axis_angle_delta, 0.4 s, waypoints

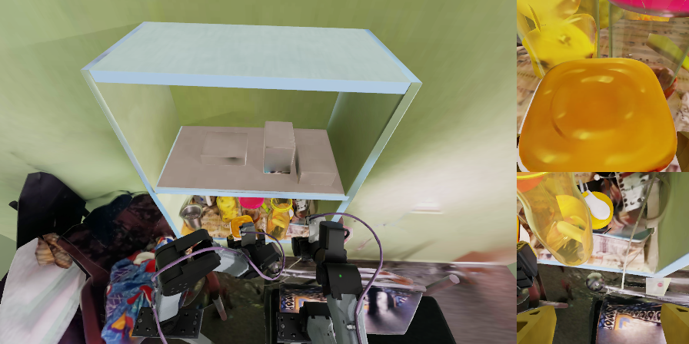R 215 -216 209, 70 9 -71, 13 -99 0, 65. L 298 2 60, 88 26 -39, 28 -96 -2, 91. Camera -105 -44 886, 67 0 -74, 3 -100 3

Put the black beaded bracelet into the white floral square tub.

right position: 0.0 0.0 -0.1; rotation: -0.36 -0.69 -0.62 0.4; gripper: 6.5
left position: -2.6 -0.7 3.8; rotation: -0.65 -0.33 -0.68 4.7; gripper: 9.3
